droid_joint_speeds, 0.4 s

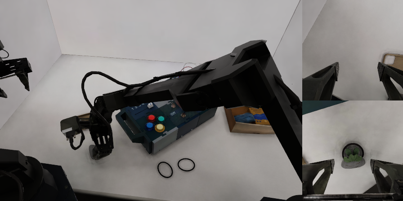R joints 62 44 -8 20 43 -69, 187 215 33, -15 30 -94, -88 -47 -1, 69. L joints 36 -4 35 -1 48 -1, 271 479 180, 14 9 -99, 57 -82 1, 59. Camera -95 -9 586, 68 10 -72, 14 -99 0

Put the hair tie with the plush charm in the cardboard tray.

[0.00, 0.01, 0.00, 0.01, -0.02, -0.01, 0.00, 0.00, 0.00, 0.00, 0.00, 0.00, 0.00, 0.16]
